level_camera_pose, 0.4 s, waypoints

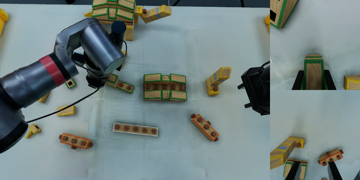R 330 471 125, 0 100 0, 16 0 -99, 47. L -121 587 231, -17 98 6, 37 0 93, 31. Camera 623, 1 96 29, 100 -1 0
R583618281500600500516500401047 L470647308483598506537500593031

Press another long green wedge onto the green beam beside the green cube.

R583618281500600500516500401048 L469647308483598507538500593048
